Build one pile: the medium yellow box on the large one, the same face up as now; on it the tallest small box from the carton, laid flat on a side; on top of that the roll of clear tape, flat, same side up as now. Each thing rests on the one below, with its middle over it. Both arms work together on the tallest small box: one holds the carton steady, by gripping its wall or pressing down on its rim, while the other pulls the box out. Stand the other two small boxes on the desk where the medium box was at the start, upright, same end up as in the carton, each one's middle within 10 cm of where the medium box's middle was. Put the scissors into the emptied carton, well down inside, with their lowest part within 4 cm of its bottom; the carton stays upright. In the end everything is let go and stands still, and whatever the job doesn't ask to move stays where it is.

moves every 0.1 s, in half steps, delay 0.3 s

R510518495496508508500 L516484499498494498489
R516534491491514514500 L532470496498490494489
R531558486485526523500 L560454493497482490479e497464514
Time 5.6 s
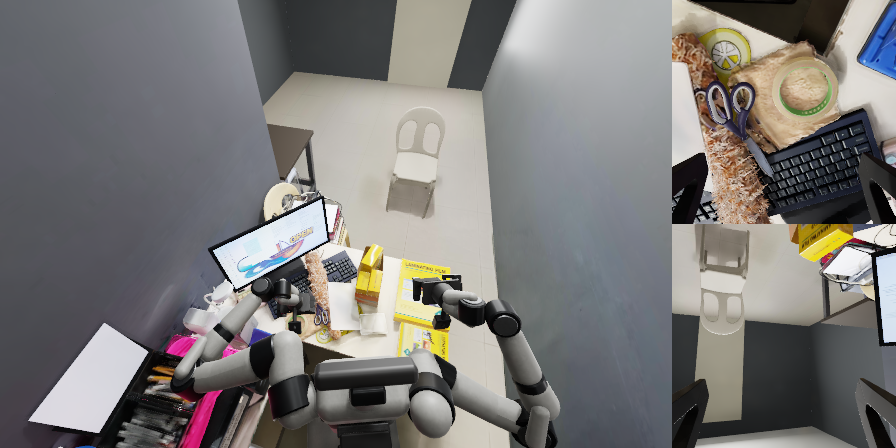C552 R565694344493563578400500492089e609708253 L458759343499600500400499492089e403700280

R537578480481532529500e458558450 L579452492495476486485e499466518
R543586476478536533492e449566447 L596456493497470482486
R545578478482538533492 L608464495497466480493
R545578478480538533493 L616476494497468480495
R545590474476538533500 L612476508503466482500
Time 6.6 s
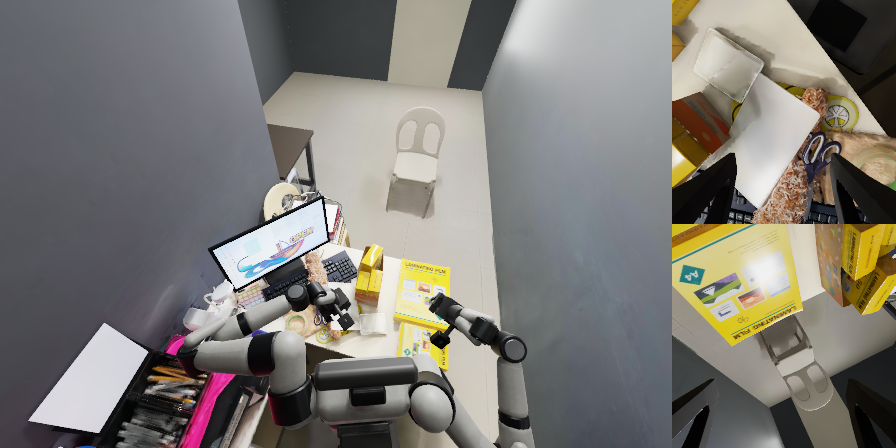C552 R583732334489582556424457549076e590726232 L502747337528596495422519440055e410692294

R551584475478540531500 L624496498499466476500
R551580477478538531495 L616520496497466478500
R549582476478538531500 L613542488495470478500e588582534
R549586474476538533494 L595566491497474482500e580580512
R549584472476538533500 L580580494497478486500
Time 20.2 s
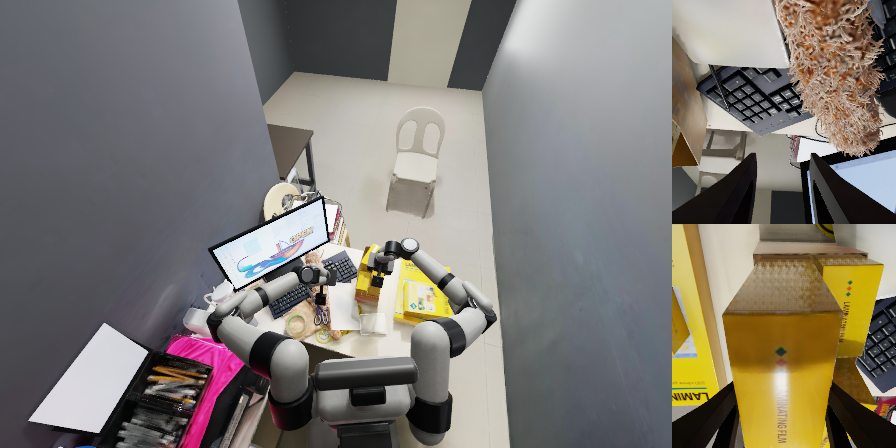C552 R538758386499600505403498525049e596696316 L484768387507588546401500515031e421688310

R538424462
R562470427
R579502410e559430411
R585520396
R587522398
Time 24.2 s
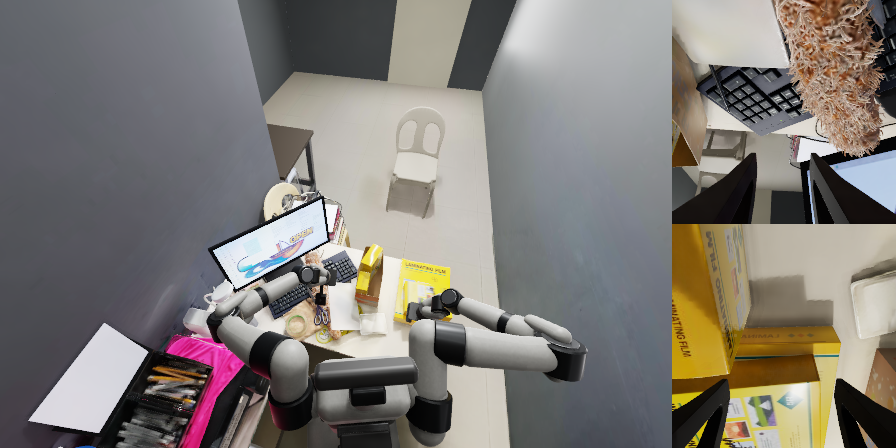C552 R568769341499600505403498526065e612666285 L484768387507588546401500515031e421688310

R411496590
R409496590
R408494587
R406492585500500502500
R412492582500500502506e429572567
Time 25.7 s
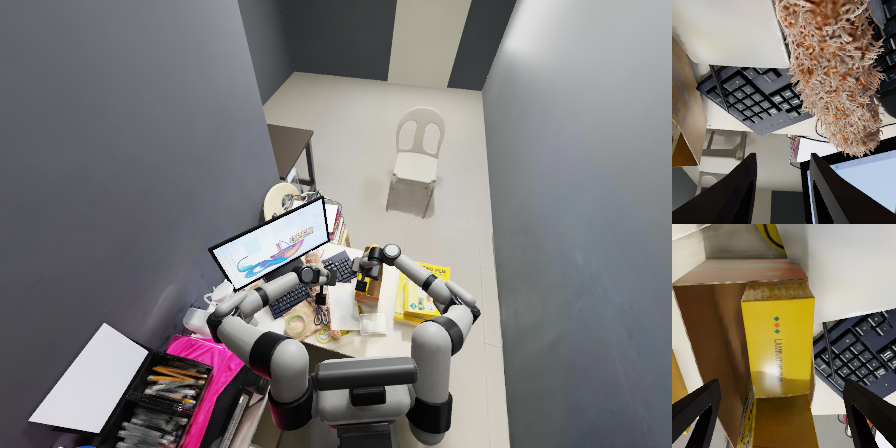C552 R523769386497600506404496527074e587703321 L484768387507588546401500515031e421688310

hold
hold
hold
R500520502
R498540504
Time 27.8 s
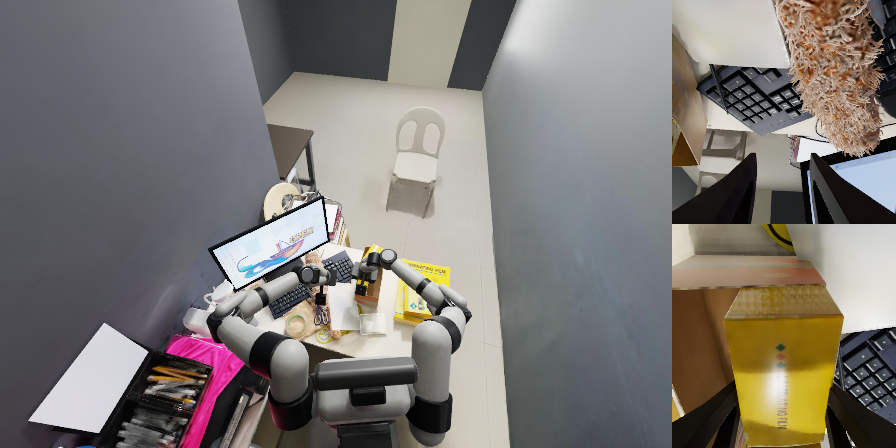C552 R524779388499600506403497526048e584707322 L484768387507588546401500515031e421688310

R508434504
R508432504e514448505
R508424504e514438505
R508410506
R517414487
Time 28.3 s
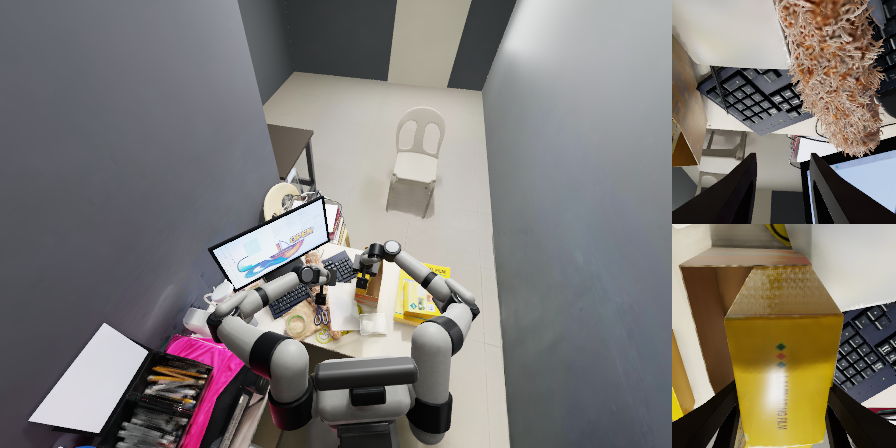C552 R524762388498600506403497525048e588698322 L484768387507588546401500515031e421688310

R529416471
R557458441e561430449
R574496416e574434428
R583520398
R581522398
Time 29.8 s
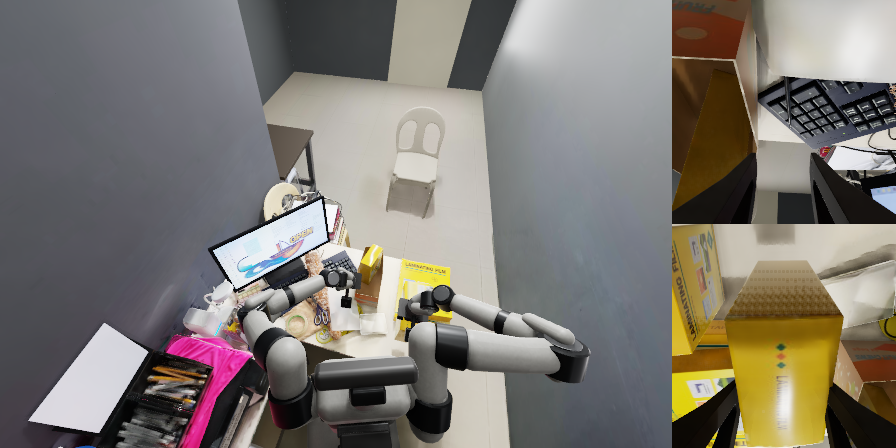C552 R564765333500600507403498524048e612662281 L515778387509588546401502517031e437702319

R498556494 L492502504
R496538498 L492502504
R496528498 L492502504
R500524500 L492502504
R500514498500502500516 L494502504
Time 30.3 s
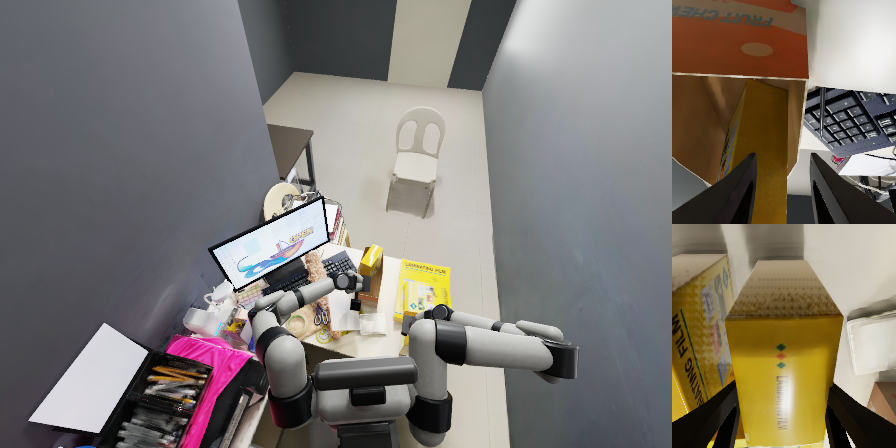C552 R566780329500600507403498525048e613667283 L518780385510588546401502517031e441706320

R500506500500502500516 L496500504
R500506498500502500515
R502504498
R502502498
R502502496
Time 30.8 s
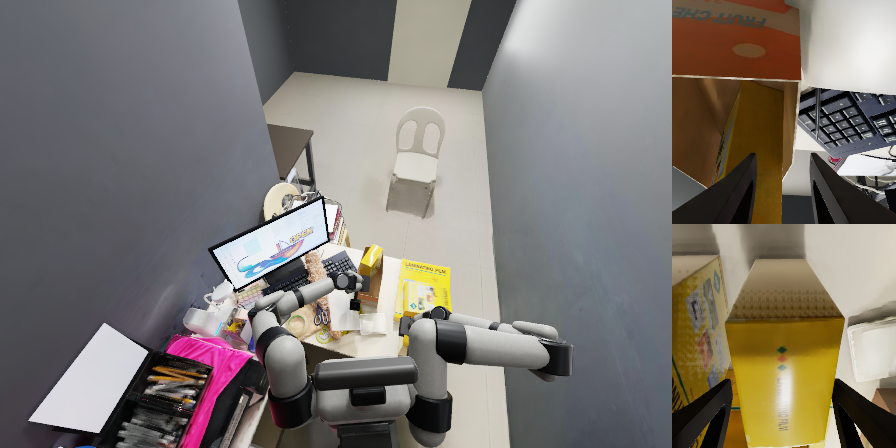C552 R566783330499600507403498525062e613670284 L517780386508589546401501516031e441706320

R500502496
hold
hold
hold
hold
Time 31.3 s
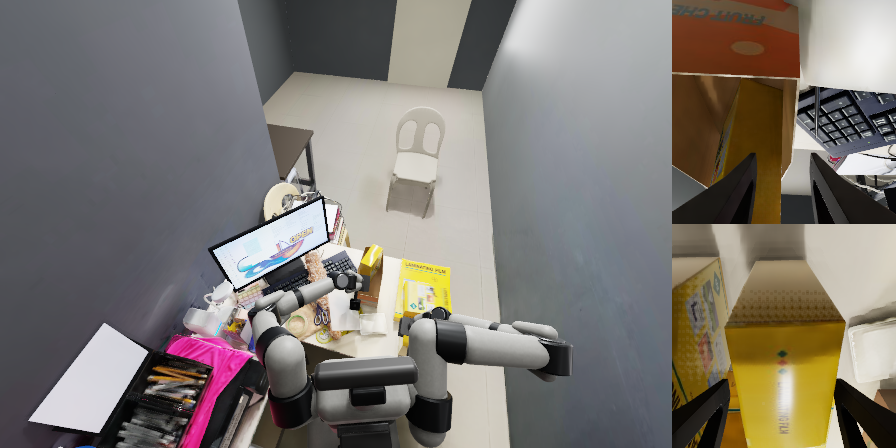C552 R566783329500600507403498525063e613668283 L517780386508588546401501516031e442706320

R500474500 L498516508
R500446500 L495532518
R498406510 L499544514
R499380524502500498500 L512546499
R498370534504502496508 L516542493
R498368540504502496508 L514538493
R489378556504504496508 L512522493498502496469
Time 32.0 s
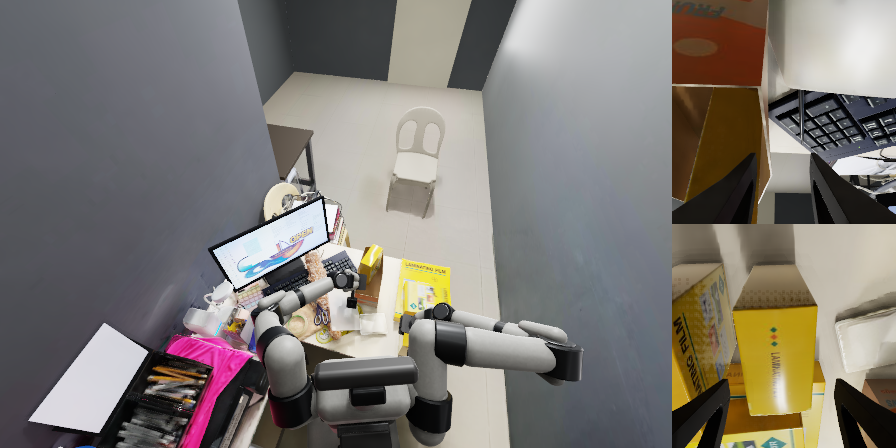C552 R564765330498600505404496527065e612660279 L514788390506588547401498515031e444708321

R482388571506504496505 L512508493498502496469
R467418592506506498500 L512500495500502498484
R462444610506508496500 L504502496
R454470620506508498500 L504502498
R448488620506508500500 L504502498
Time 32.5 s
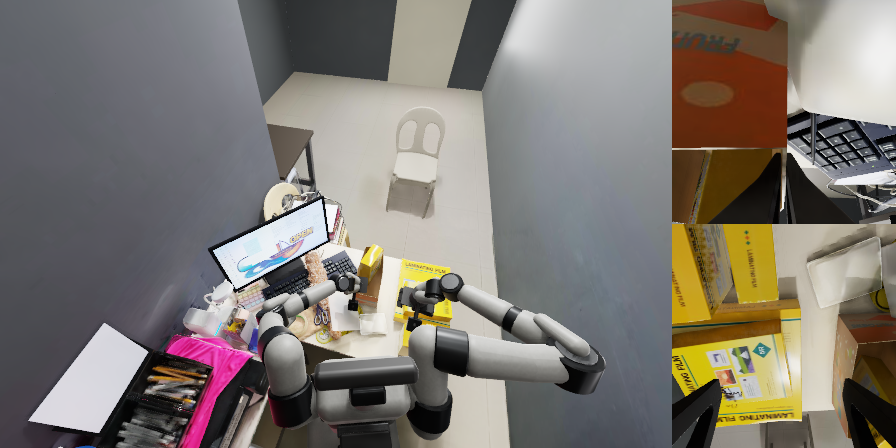C552 R560739348501600509406498533073e609656282 L516791390507588546401500516003e446710321

R448496622506510500500
R444498619504510500500
R446504619504510498500
R446506621506508498500
R446524615506508498500
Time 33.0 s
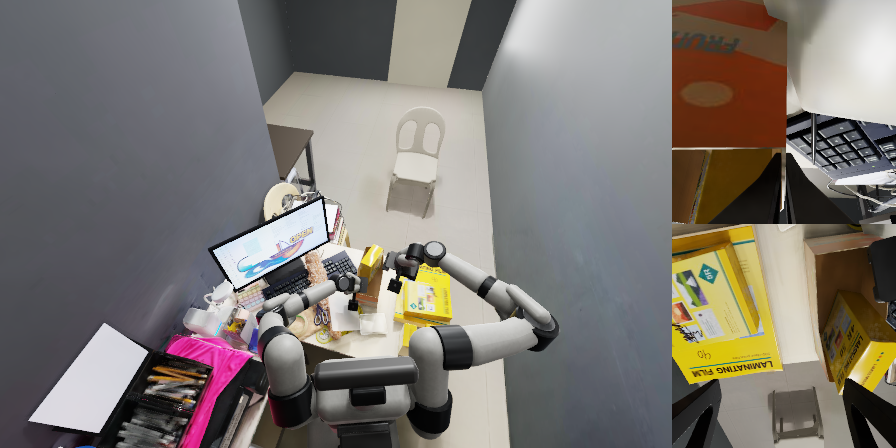C552 R549737380504599514410497543073e604672305 L516791390507588546401500516003e446710321

R448542610506508498500
R454568588502506500500
R458580574502504500500
R468572548
R471554529
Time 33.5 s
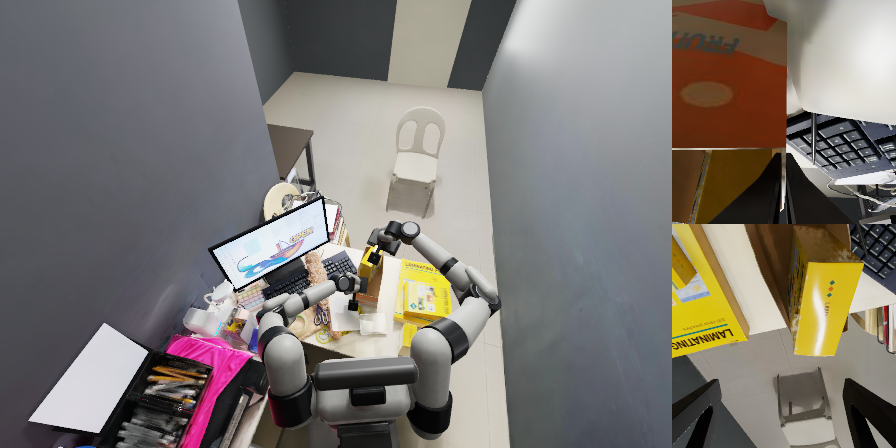C552 R541745406508598518414497551073e590686322 L516791390507588546401500516003e446710320

R481522515e477504511
R492500510
R496494504
R498490504
R496490504
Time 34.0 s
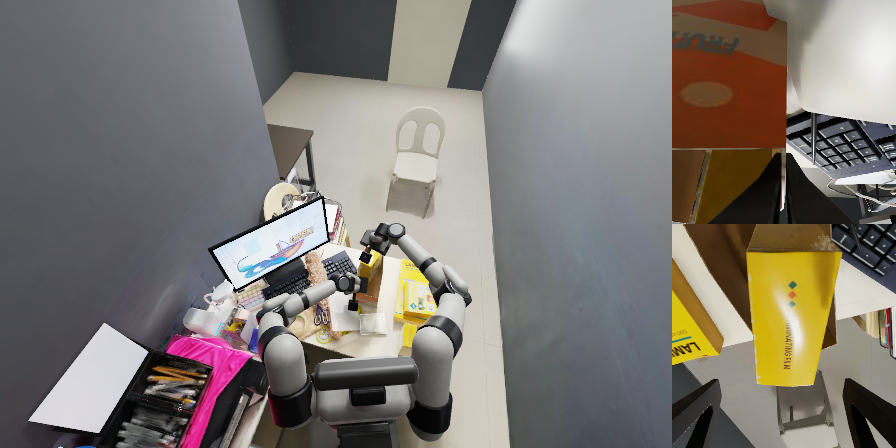C552 R537759413508598518415497552073e580694329 L516791390507588546401500516003e446710320

R496492504
R496494502
R496496500
hold
hold
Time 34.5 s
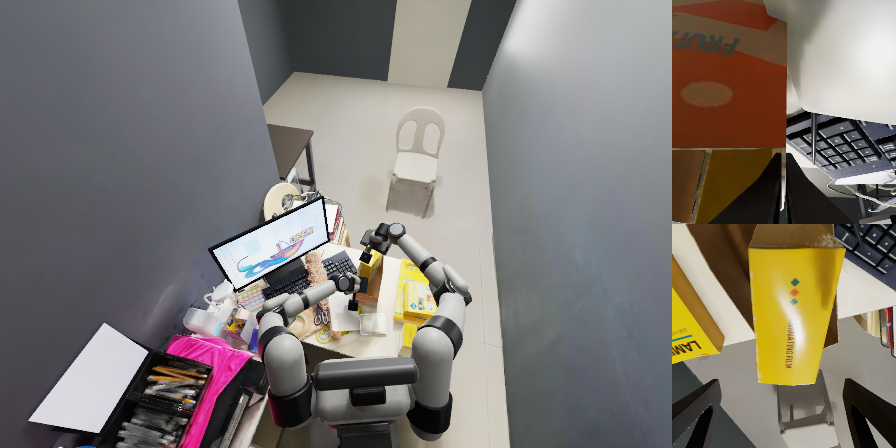C552 R537758414508598519415497552073e579694329 L516791390507588546401500516003e446710320

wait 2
R494526500500504500500
R486552497500508500500
R488566499500506500500
R494580492
R502570496
R498560498
R496534498500502498460
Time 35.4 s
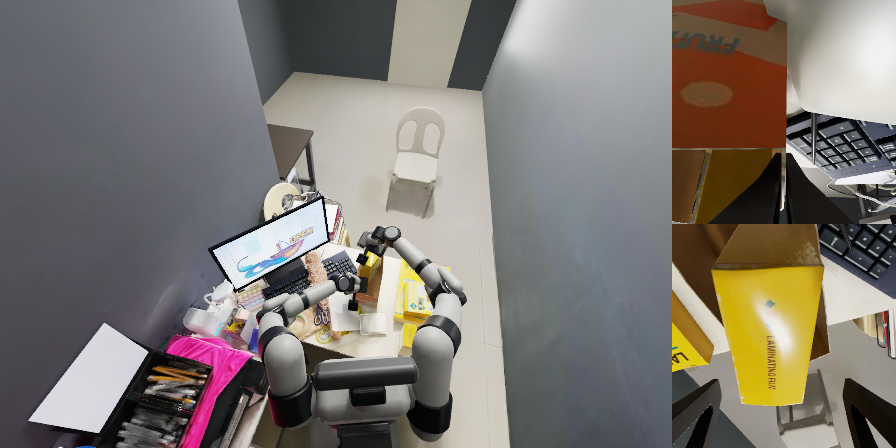C552 R534767415507598520416495554073e577697329 L516791390507588546401500516003e446711320

R500516496500502498460
R504506498500502498460
R506504498500502498460
R506504498500502498460
R504504500500502498460
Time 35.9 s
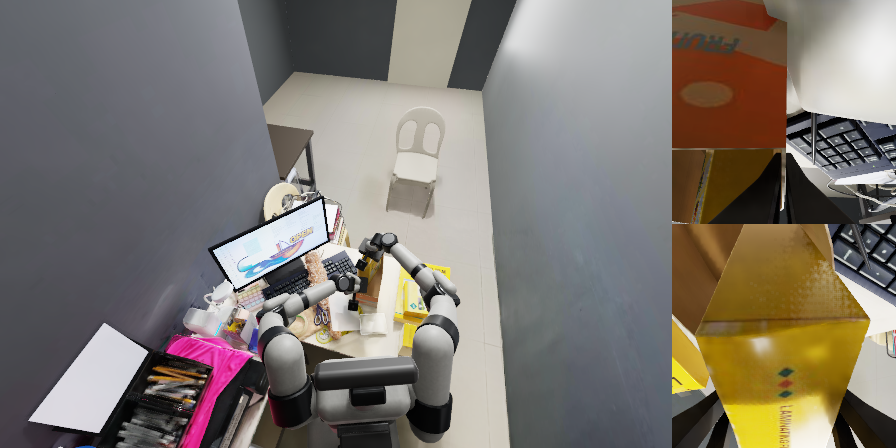C552 R534774414508598519416496555054e574701330 L516791390507588546401500516003e446711320

R506484502
R512464507
R506446506e514490499
R508434506e516486497
R503424510
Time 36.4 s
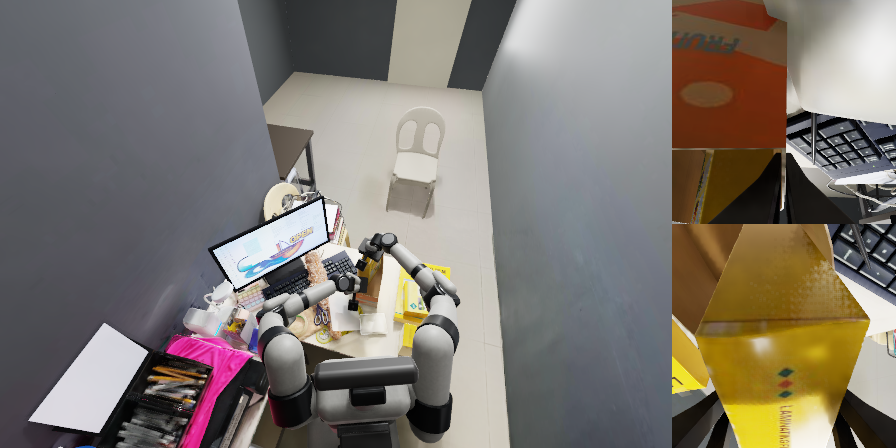C552 R534774413508598518416497555054e575700329 L516791390507588546401500516003e446711320

R504430504
R508426506
R507424510
R507414510
R506406506
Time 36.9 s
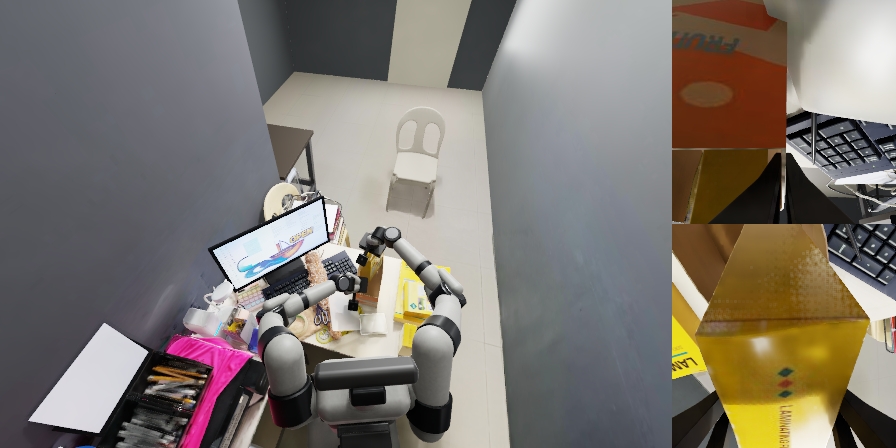C552 R535759413508598517417497555054e578696329 L516791390507588546401500516003e446711320

R514400495502494494490
R527402485499492488490e520424493
R558448459493486472490e527424483 L500500498498500500528
R583486440490480457490 L500500500500500500528
R598514427486478451490 L498476492500500500520
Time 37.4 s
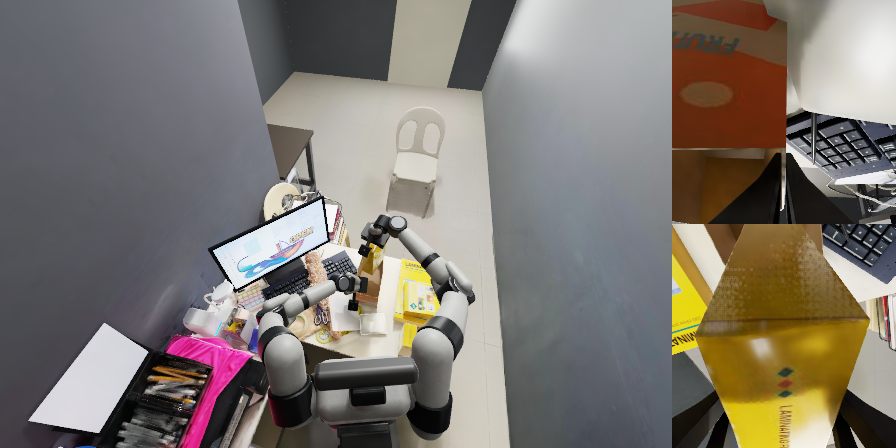C552 R537742411510598516415500553054e582688328 L516791390507588546401500516003e446710320

R596520427484480451490 L499450486
R592510430486478451490 L466446468498492498500
R589504434488478453490e521454471 L430456456496482500500
R593510435488478451490e513446473 L391488442494472504500
R593510437490476451490 L381506440494470504500
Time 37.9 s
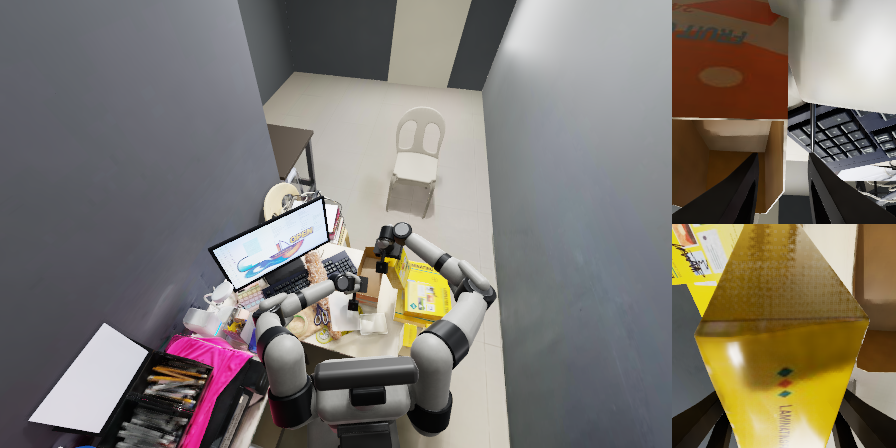C552 R559747390548587508415544530054e590677321 L514783386508588547401502513029e438707317

R583512442490478455490 L379508438492470502500
R581514444490480457490e497464484 L385510432490468500500
R564508463494484466490 L385508432492468500505e431474428
R541504480497488476490 L385508432492470502505e438470427
R518492499503494488490 L385512428490470501500
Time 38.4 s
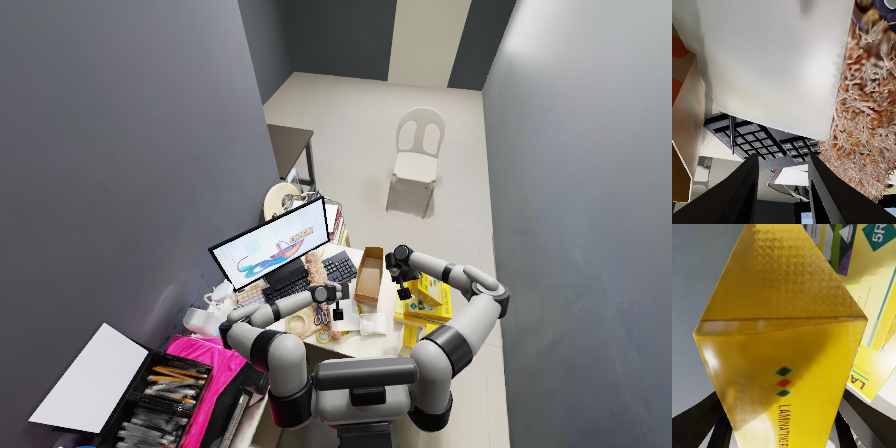C552 R579755372575566510434574508054e592670317 L488782373497590544401502489029e421700305

R510488502502498494490 L385506434492468500500
R506486508e478470507 L389510434494468500500
R503486510e472464509 L393520431492470498500
R499482516 L403532431490472498500
R495482518 L409534441494474498500
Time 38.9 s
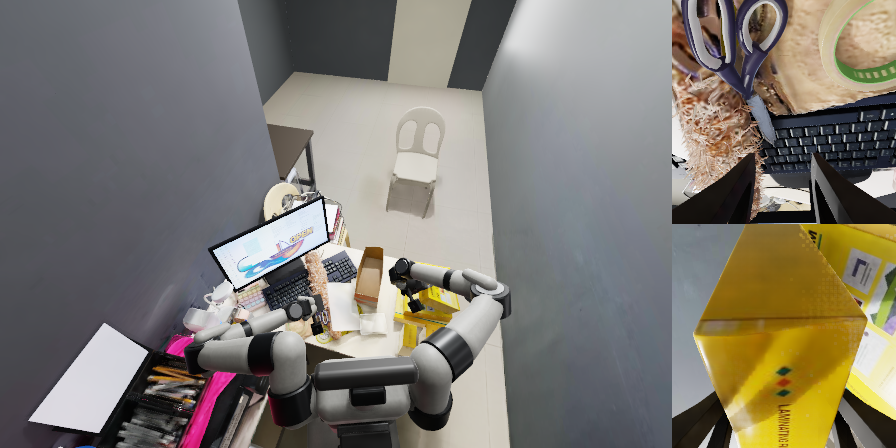C552 R585757368580558513441581502054e592668316 L460783358485592537407501463033e409691290

R504488508 L438536455494482498500
R506496502e470470508 L458534464494486498500
R504496502e470470508 L481520483498492498500
R496492510 L498506492
R496494510
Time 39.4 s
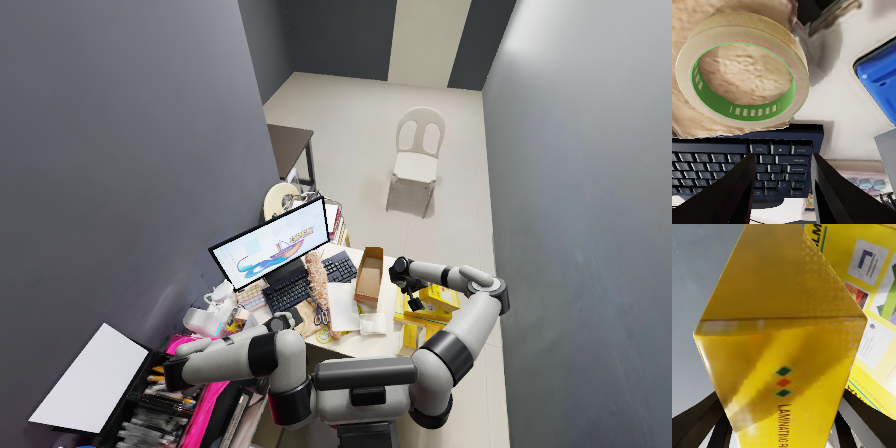C552 R585756368581557513442581502054e588664317 L440791346480594529416500446033e405684281

R506502498
R506504494
R502502498
hold
hold
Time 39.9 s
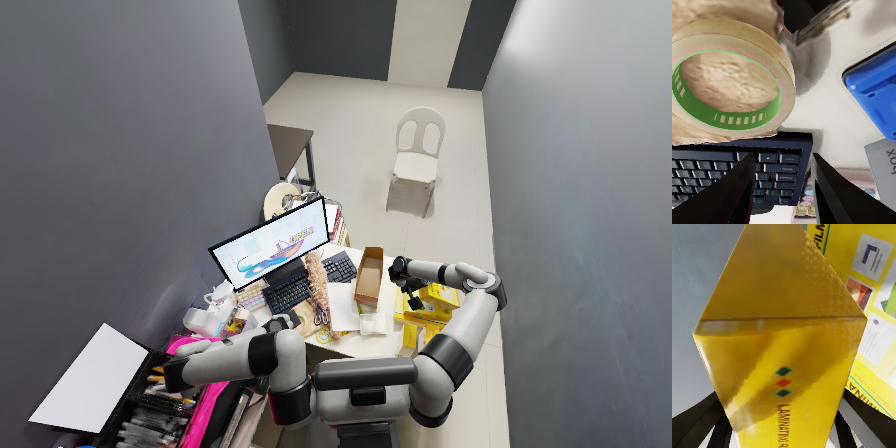C552 R585756369580558514441581504054e586662317 L440792345481594529416500445033e405685280

hold
hold
hold
hold
R500512502 L500516498
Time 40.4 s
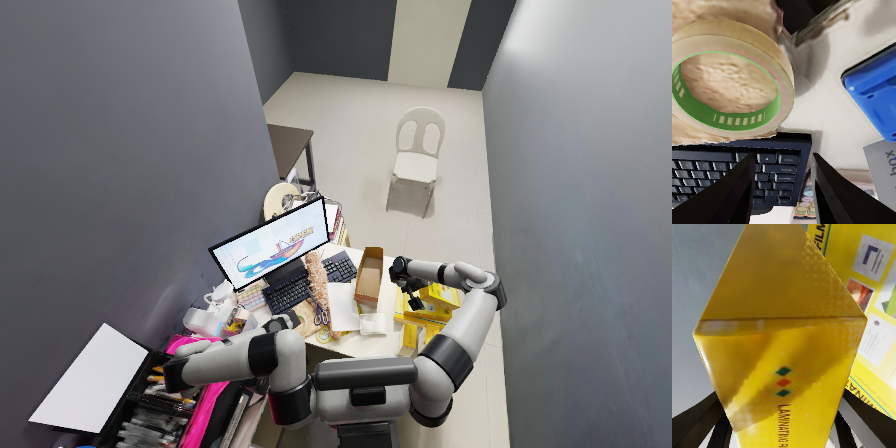C552 R584755370580558514441581504054e585662318 L440792345481594529417500445033e405685280

R502526506 L500528496
R500532502 L500542494
R500528500e477504515 L506546498500502498500
R490532498498500500514e469504518 L506542502
R482528505500500500507 L506534504
R468538506502500502533 L506526508
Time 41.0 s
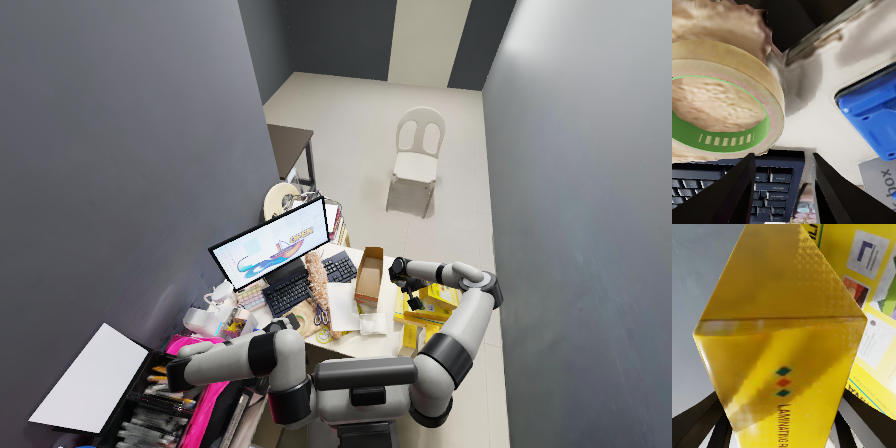C552 R585761370581558513441581504054e584664320 L439799342481594527417500444033e405689281

R464548498498500502527 L505524512
R464554494496498500518e467532526 L504514508502502500467
R468546496498498500505e465528524 L504504506502502500467
R464540496 L502500508502502500482
R462534496 L502500508502502500489
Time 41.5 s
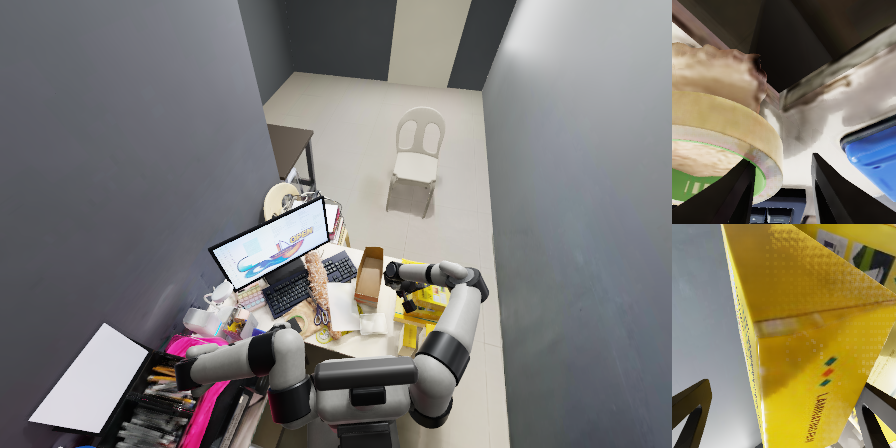C552 R580768372581557513442581506088e578668324 L440807342482595526417500444018e406694282

R460522496 L502500508502502500489
R454516494e465508514 L502498508502502500489
R470510493e471502511 L502498506
R486508493
R496504496
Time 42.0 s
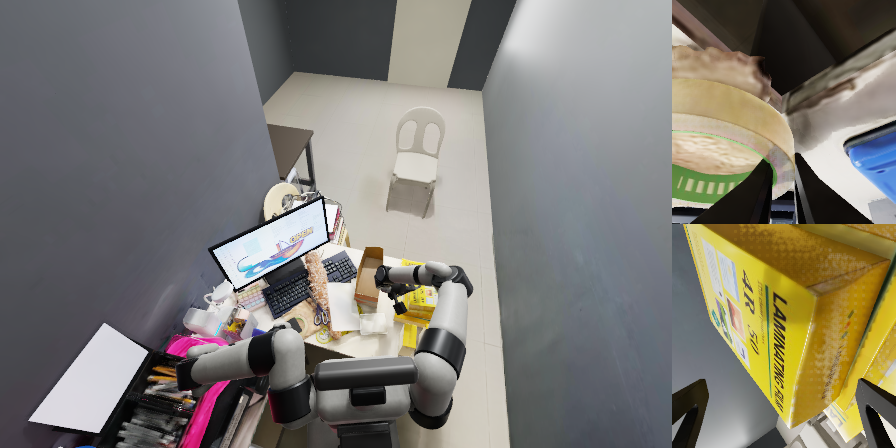C552 R571774372581557514442581505089e571672328 L440807342482594527417500444012e406695282

R498506494
R498508492
R498508492
R500508492
R500506496
R502504498
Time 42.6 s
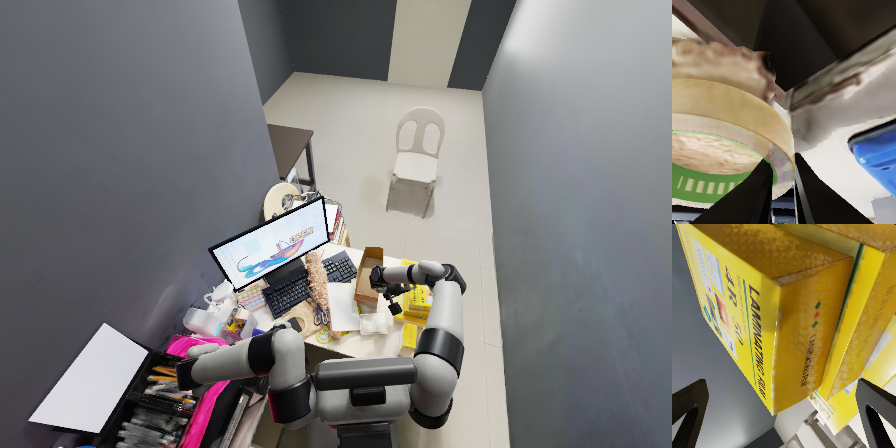C552 R569774373581557514442581504089e569671329 L440806343482594528417500445012e406694282

R500502498
hold
R498474498 L500474500
R494448498 L500448500
R506416492502500506500 L508420502
R525398483503502512500 L514408503498500504490
R566420463507504526500e570402419 L556426505496508502490
R597454447508506538500e593420393 L589448512496514502490
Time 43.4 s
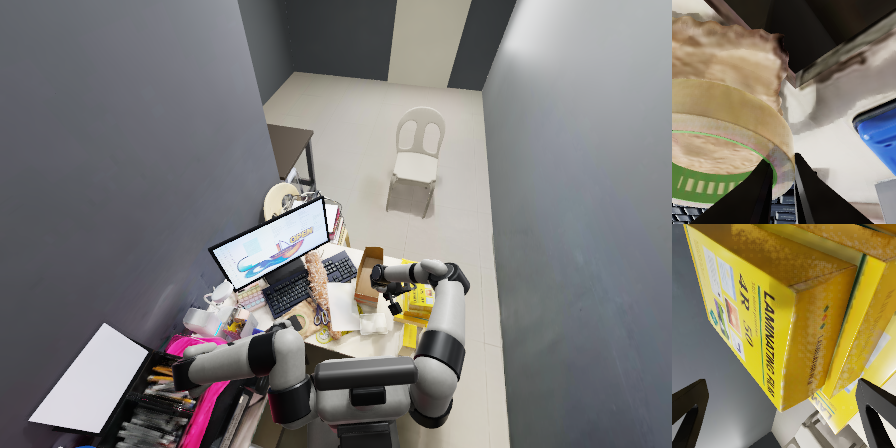C552 R569767370579560513439579504089e573665324 L441798345483594530416502445012e406691282

R615470436508508540500 L617464516496518500490
R609472433508508540500 L633470519498520498490
R605470433508506542500 L629472524500520500490
R603470439510506543500e574496347 L629472522498522500490
R605472435508506542500e559512355 L629470522498522500490
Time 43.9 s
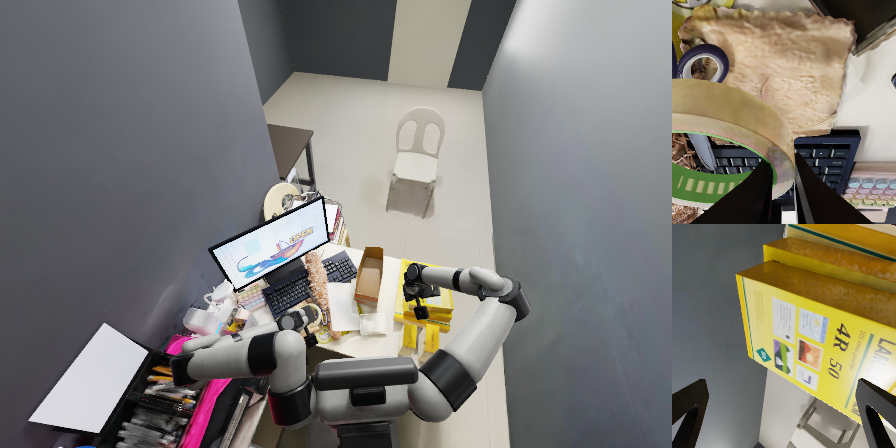C552 R589756356556582513417555511089e591648300 L462785349485594530411500454012e408690287

R606480427506508542500 L627470522500520500490
R604486423504508540500 L623472524500518500490
R601480433504508538500 L625470524498520500490
R577480452505506528500 L625468526500520502490
R556486463503504518500 L627468522500520502490
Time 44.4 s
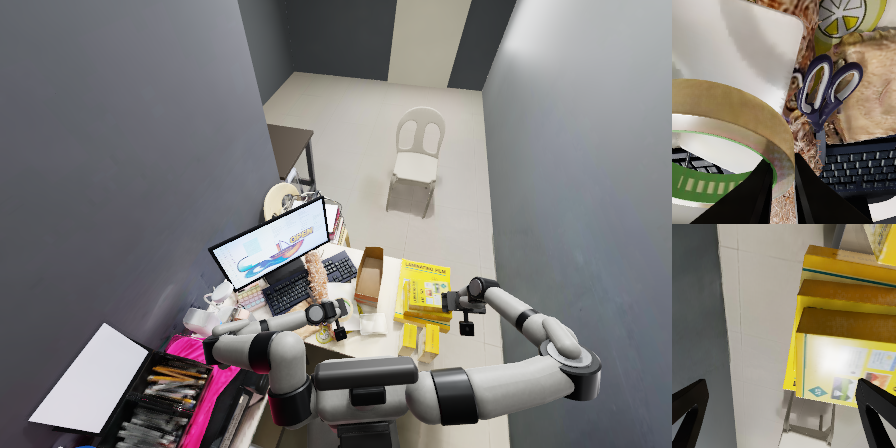C552 R614750339519597518403516517089e603647270 L494779354491595531404500472012e420703302

R523496479500500510500 L627470520498520500490
R508500490 L625468522498520500490
L625466522500520500490e601486559
L627466520500520500490e607474557
L629462524500520500490
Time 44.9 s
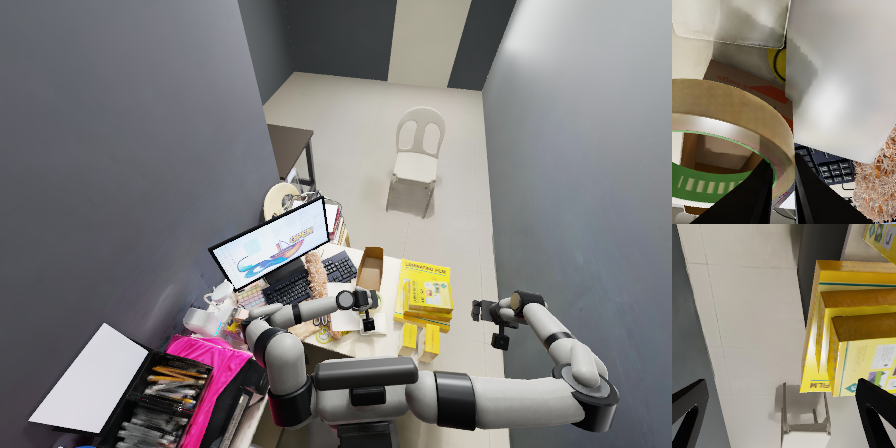C552 R625746333504598521402499521089e604648261 L525772361495595532401499488012e441710316

L631468517498522500490
L631468517498522500490
L633462519500522498490e623452520
L633464515500522498490e628444508
L629464514500522498490
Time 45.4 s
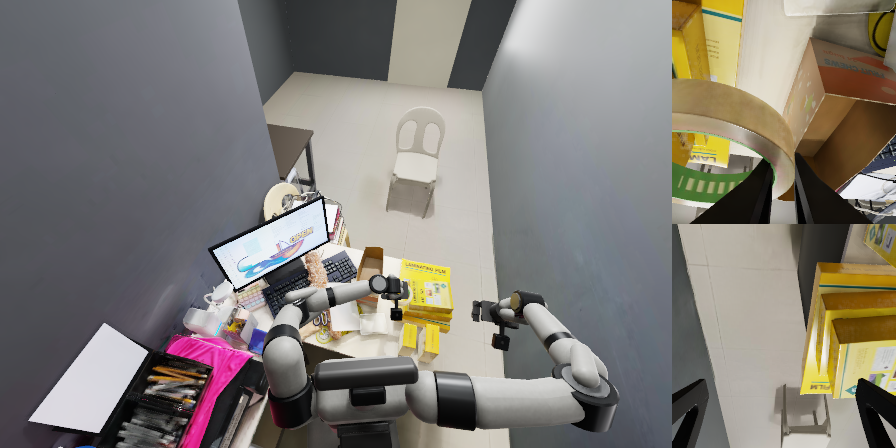C552 R626746332504598520402500521089e604648261 L558766370499595532400497506012e472705326

L602490509500516498490
L574518504500512498490
L538532496498506500490
L510534493
L504526494
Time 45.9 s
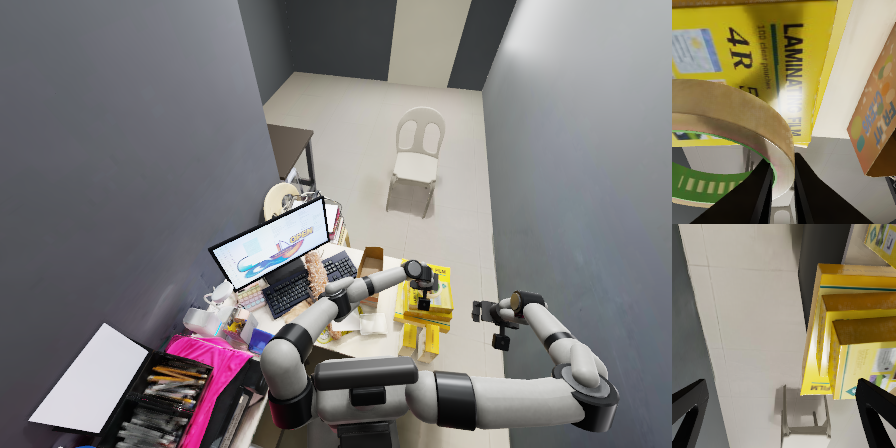C552 R626747332504598520402500521089e604648261 L582764374505595532402499520012e496696326

L506520496
L504510496500502498516e500512498
L504502494500502500516e494512500
L500500496500502500513
L494502500
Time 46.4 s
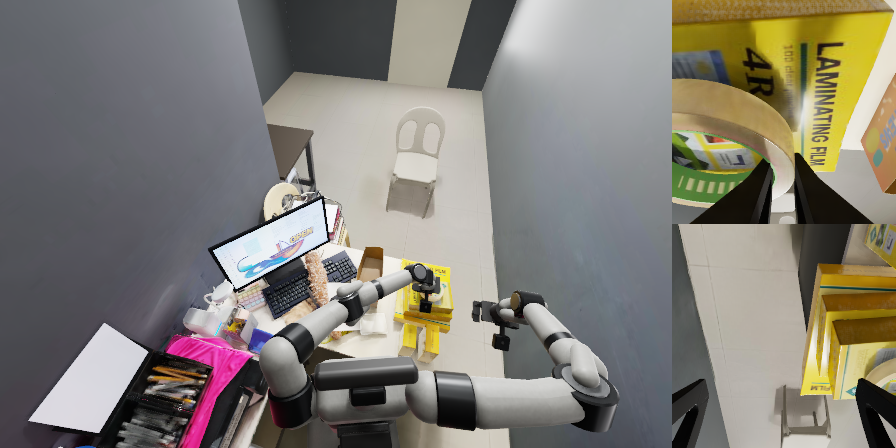C552 R626747332504598520402500521089e604648261 L582771374505595531402499519013e502695323

L496502498
L492504500
L494502500
L496502500
hold
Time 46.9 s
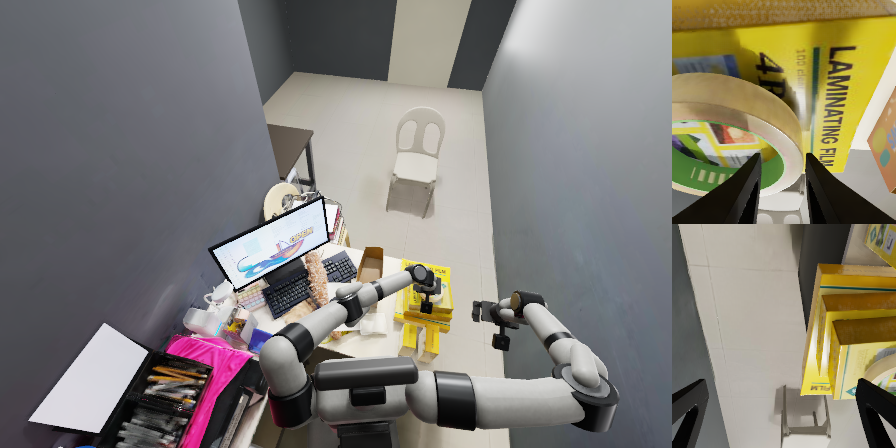C552 R626747332504598520402500521089e604648261 L583770373506595531402499520026e502697324

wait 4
L494474500
L490446500500498500500
L444454499500490496500
L398476499496482494500
L349512506494476498500
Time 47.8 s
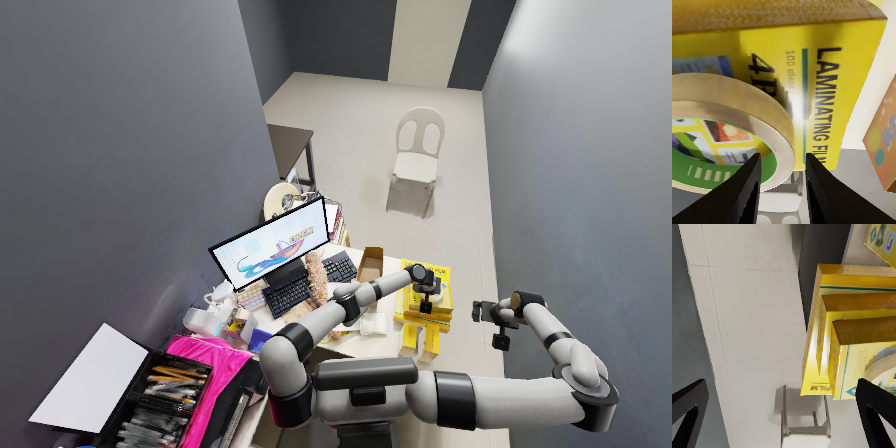C552 R626747332504598520402500521089e604648261 L582763372507595531402501520026e491700325

L339528510494472498500
L350522500494476496500
L360512495492478494500
L362510493492476494500
L358514495492474494500e376480462
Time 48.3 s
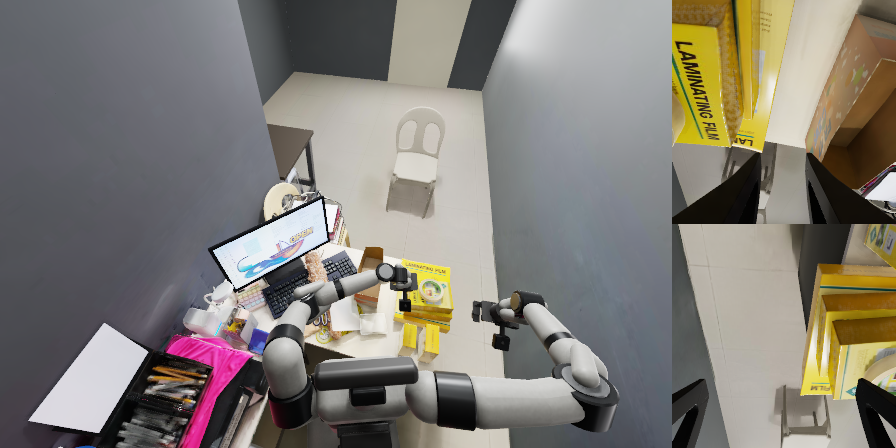C552 R626747332504598520402500521089e604648261 L552762371507595529400507504026e463705326

L360512497492474492500e382470454
L362506501495476490500
L366506495495476490500
L364504499495474490500
L366518491494476492500
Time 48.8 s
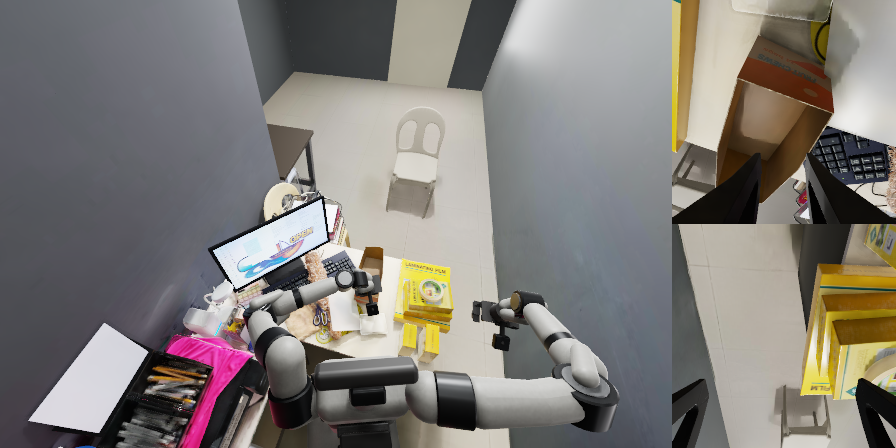C552 R626747332504598520402500521089e604648261 L516764368509597524402513483026e432701315

L366524493494478492500
L376548492494478492500
L384566494494480492500e461500442
L410588492494484492500e478524459
L424604492496486494500
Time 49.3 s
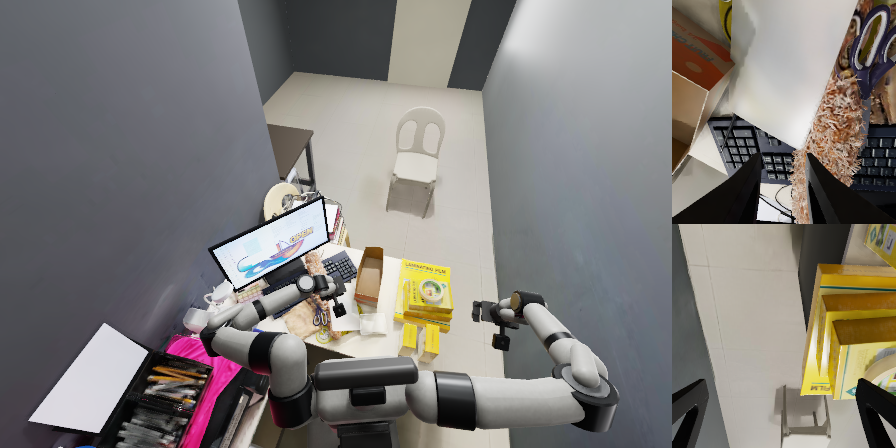C552 R626747332504598520402500521089e604648261 L486768367511597522408519465026e415695301

L450586494498492496500
L472566495
L492532502
L502508504
L508498506
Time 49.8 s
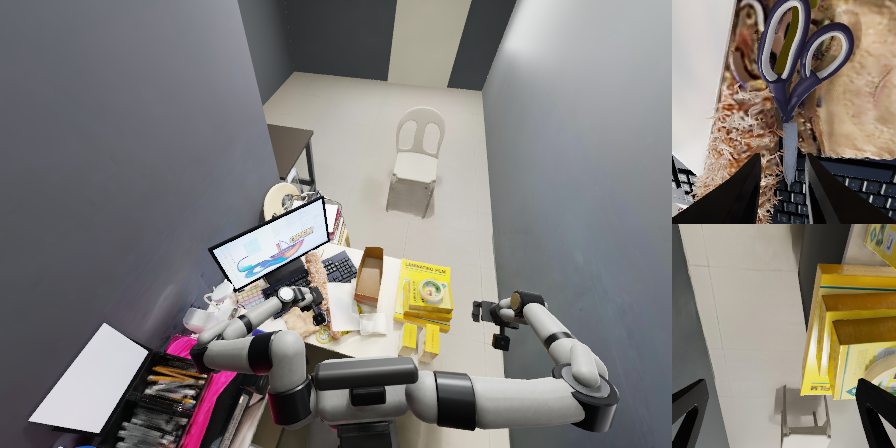C552 R626747332504598520402500521089e604648261 L469789364514597519413521456026e411698294

L508498508
L506498508
L508498506
L504498506
L502498504
hold
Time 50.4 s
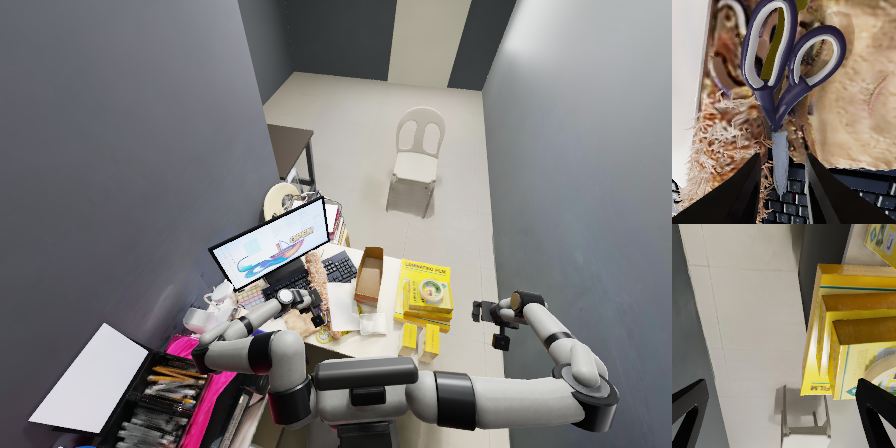C552 R626747332504598520402500521089e604648261 L469790364514597520413522456026e411700294

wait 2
L495514516498498500500
L493530530
L494546540498500500500
L502558538496504500500
L509554526
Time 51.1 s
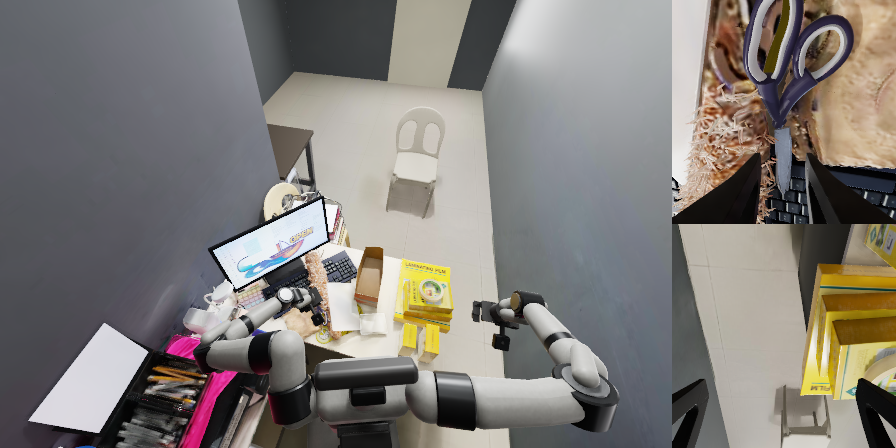C552 R626747332504598520402500521089e604648261 L468792368514597520413522455026e413702296

L513544515
L514538505
L510534502
L506520498498500500474
L504508496498500500474
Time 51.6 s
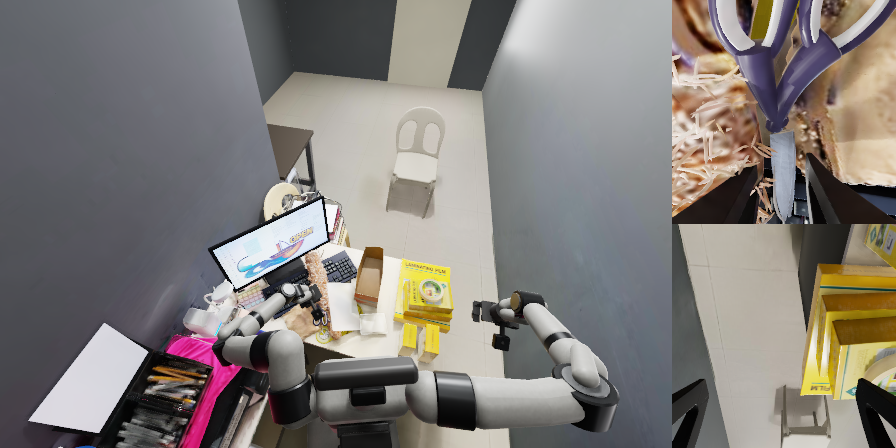C552 R626747332504598520402500521089e604648261 L468805376514597519412521456026e420711301

L500502498498500500487
L498502498498500500487
L500500498498500500487
L500476498
L500452498
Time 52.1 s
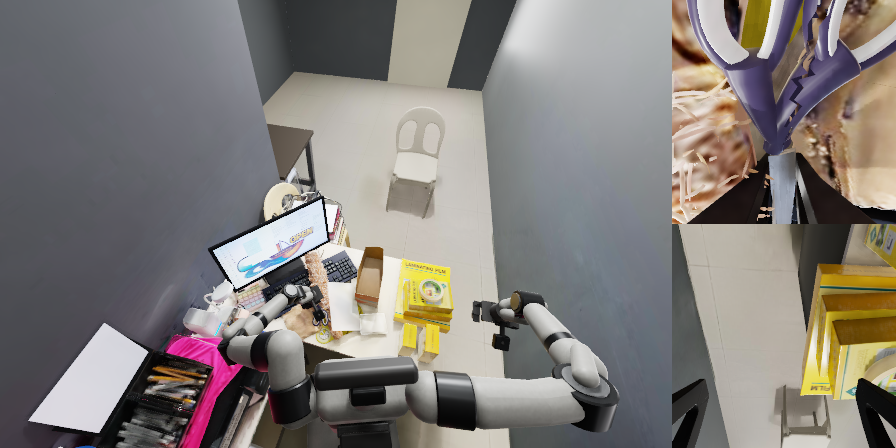C552 R626747332504598520402500521089e604648261 L469807376514597519412521456014e421712302

L502420502
L500402508504502502490
L507390514506504504490
L515388515506504506490e480458497
L535392524508506506490e494470508
